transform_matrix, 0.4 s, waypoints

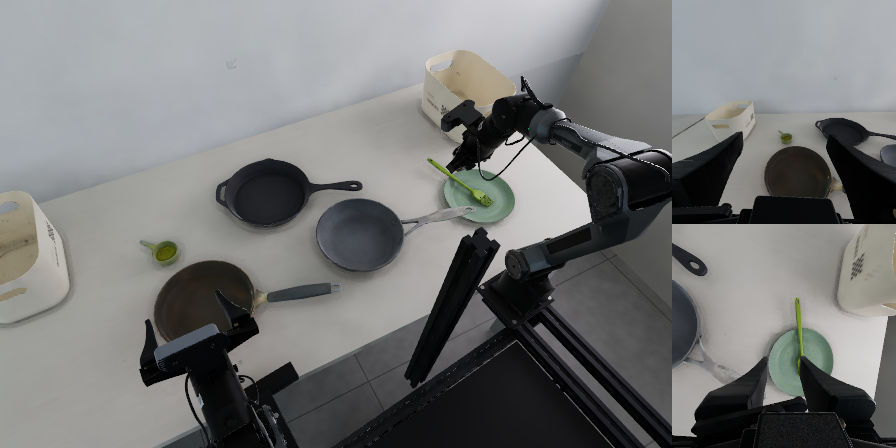R 271 -361 169, 38 -9 -92, 11 -98 15, 39. L 182 298 272, 100 -2 -6, -2 -99 -10, 99. Camera -170 255 873, 50 -31 -81, -52 -85 0
right matrix: 0.919 0.115 0.378 0.271 0.162 -0.982 -0.094 -0.361 0.361 0.148 -0.921 0.169; gripper: 0.039
left matrix: 0.059 -0.022 0.998 0.182 -0.099 -0.995 -0.016 0.298 0.993 -0.098 -0.061 0.272; gripper: 0.099

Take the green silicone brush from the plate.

right matrix: 0.975 0.208 0.080 0.297 0.215 -0.973 -0.089 -0.404 0.059 0.104 -0.993 0.118; gripper: 0.038
